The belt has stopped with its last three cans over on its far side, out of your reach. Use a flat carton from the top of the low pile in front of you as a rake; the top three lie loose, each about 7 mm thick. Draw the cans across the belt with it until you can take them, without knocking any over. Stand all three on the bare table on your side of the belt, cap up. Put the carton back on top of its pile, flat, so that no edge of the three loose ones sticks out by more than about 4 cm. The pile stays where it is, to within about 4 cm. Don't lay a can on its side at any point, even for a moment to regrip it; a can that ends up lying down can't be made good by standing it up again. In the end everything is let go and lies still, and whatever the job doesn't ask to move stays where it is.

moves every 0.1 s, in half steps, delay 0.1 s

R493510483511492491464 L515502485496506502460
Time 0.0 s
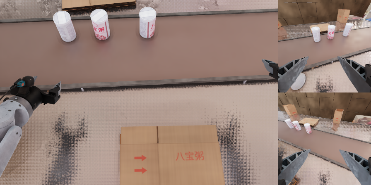C566 R602668356468559574592500540082e624632228 L427697348519556581597500477083e395654220

R488518469521482482464 L530504470492510505460
R489534455520478477477 L537506461489514507460
R492536453520480475495 L537508461489514507460
R489534455522480476500 L535508461489512507463
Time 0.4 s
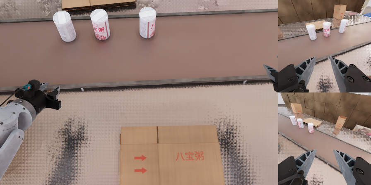C566 R599670351464550579585482550047e626628223 L433698342522561576596502471030e394652220

R489534455522480478500 L537506461492512505478
R489534455522480478500 L535506463492514505500
R489532455522480476500 L535508461489514507500
R487532455520480477500 L535506463489514507500
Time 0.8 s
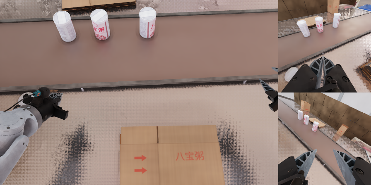C566 R596675343460542582572459556047e627622218 L440699334526567569592504462000e393650218

R487530457520480477500 L537502463491514507500
R487530457522480478500 L537502463491512507500
R485530457524478480500 L537504463489512507500
R485532457522478480500 L537504465490514505500e495482510
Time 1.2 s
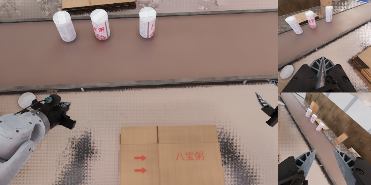C566 R592680335454534582554438557047e627618215 L447701327528574562588506453000e392649219

R487530459522480480500 L539502465492514505500e495480510
R489528459522480480500 L535502465491514507500
R487530459522478480500 L537502463491514507500
R489530459522478480500 L539502463492514505500
